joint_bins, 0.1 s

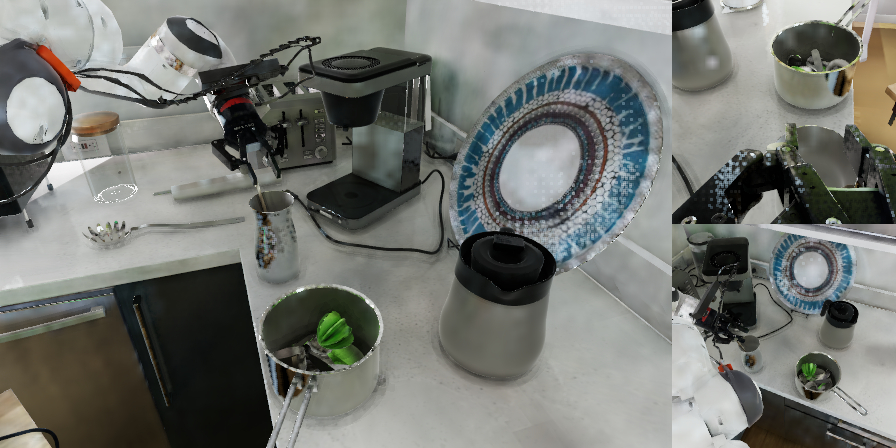R joints 14 33 11 -72 -50 63 -46, 587 11 208, -30 -81 -50, -92 38 -7, 40. Camera 131 -556 550, 63 56 -53, 65 -76 -2

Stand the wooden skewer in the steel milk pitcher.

128 128 128 128 128 128 128 114
